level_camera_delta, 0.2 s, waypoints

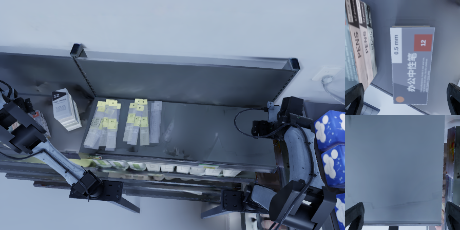R 387 792 345, 2 95 32, 100 0 -7, 91. L -638 823 423, -9 99 10, 87 2 50, 90. Camera 930, 1 88 47, 100 -1 0

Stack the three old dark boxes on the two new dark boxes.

R500500500500500500501 L477479488495501495501
